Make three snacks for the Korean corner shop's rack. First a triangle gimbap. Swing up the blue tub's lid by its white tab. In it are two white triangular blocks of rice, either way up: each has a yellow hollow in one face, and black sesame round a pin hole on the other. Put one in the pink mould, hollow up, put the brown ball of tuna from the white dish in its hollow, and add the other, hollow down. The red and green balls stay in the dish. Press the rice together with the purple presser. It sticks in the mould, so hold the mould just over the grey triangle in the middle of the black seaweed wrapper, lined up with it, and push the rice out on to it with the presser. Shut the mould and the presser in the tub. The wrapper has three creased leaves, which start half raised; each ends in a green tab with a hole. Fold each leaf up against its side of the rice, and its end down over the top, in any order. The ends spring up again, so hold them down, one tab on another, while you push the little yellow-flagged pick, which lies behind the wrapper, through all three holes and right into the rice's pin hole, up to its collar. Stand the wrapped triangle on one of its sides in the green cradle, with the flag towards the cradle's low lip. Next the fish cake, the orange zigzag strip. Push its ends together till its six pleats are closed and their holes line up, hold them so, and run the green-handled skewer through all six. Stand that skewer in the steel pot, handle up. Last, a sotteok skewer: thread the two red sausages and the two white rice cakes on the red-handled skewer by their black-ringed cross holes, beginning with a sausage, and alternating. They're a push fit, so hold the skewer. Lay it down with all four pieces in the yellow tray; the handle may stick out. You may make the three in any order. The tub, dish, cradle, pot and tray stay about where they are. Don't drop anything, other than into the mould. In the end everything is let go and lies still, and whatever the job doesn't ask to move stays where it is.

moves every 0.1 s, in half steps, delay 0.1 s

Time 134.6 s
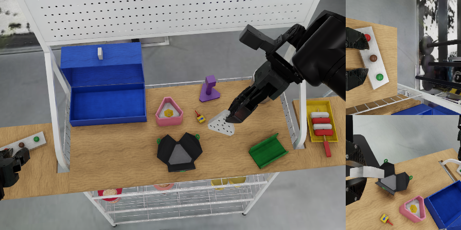C565 R535708344442575467518551584019e599640291 L393744337493574567599500510030e391664217

L497508512
L497508510
L497508510
L499510510
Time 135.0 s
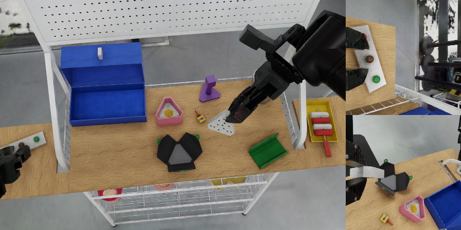C565 R535708344442575467518551584019e599640291 L392747340493574567599500511030e392666219

L497510510
L497508510
L499502506500500500479
L500498502500500500479
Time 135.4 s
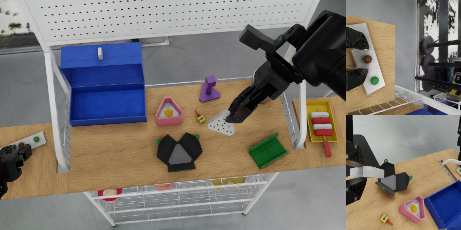C565 R535708344442575467518551584019e599640291 L392749342493574567599500511027e392668221

L500498500500500500484
L500500500500500500495
hold
hold
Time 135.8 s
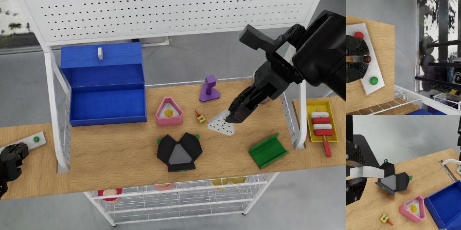C565 R535708344442575467518551584019e599640291 L392749342493574567599500511012e392668221

L500488500
L500476500
L498478502
L498488504
L498496500
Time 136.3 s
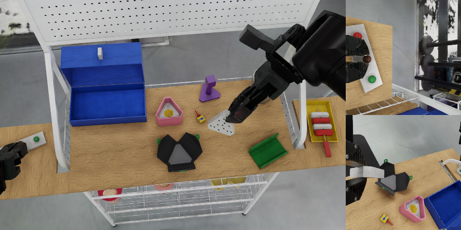C565 R535708344442575467518551584019e599640291 L392746342493574567599500511012e392667221

L498496500
L498496500
L498496502
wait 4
L523464497498496502500
L545430491495494505500
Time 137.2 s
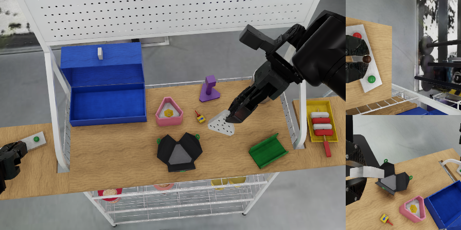C565 R535708344442575467518551584019e599640291 L392745341492575566599500512012e392667221

L571410496497494508500
L580420491497494508500
L593430493497496506500
L595434495495496505500
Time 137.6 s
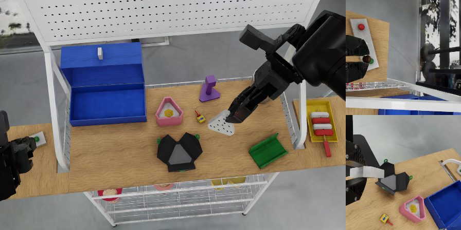C565 R535708344442575467518551584019e599640291 L405729339483576562598506519012e392664222

L590452505
L579468513500502502500
L571480511498502502500e523530545
L575490515496504500500
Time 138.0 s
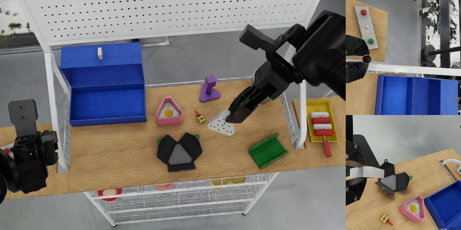C565 R535708344442575467518551584019e599640291 L421720339480577560597509520012e395668230

L574498519496506498500
L572504521498506498500
L568508522498506498500
L570514524498508496500
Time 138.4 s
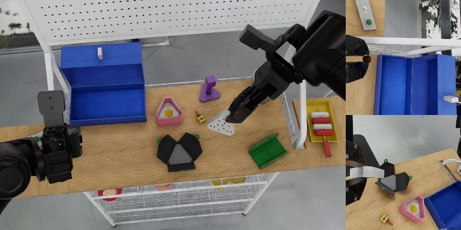C565 R535708344442575467518551584019e599640291 L436720343483579559598509517012e401673240

L567514526498508496500
L568514524498506498500
L570514524498506498500
L570514524498508498500
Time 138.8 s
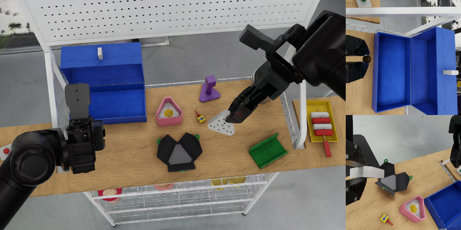C565 R535708344442575467518551584019e599640291 L450722348488579559599507512012e407677248

L565514526496508498500
L565514526496508498500
L565514526498506498500
L568516524498506498500
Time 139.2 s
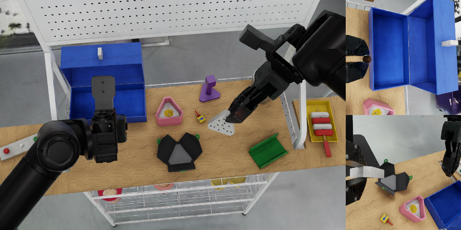C565 R535708344442575467518551584019e599640291 L464725354492581559600505506012e416678257

L570516524498508498500
L568514524498508498500e540494535
L566514524498508498500
L565512526498506498500
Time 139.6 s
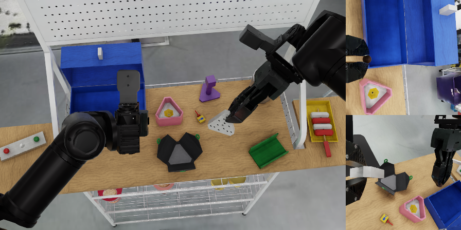C565 R535708344442575467518551584019e599640291 L478727359497581558600503501012e424679263

L562514523498506498500
L541510515
L529508510498504500500
L531508512
